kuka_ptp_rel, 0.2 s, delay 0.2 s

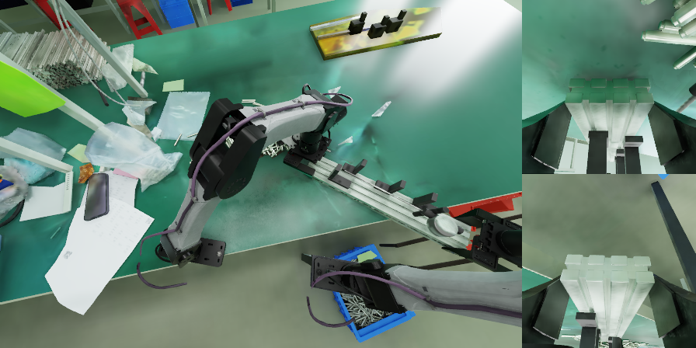R joints -67 114 72 -49 -2 46, 153 -515 15, 2 2 -100, -92 39 -1, 87. L joints -42 136 111 -63 4 -109, 323 -120 24, -3 -7 -100, 92 -39 0, 87. Camera 52 -12 565, 37 12 -92, 15 -99 -7

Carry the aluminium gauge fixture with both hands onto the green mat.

R: PTP_REL {A1 -0.06, A2 0.07, A3 0.02, A4 -0.03, A5 0.02, A6 -0.06}
L: PTP_REL {A1 -0.01, A2 -0.13, A3 -0.18, A4 0.03, A5 0.00, A6 -0.01}
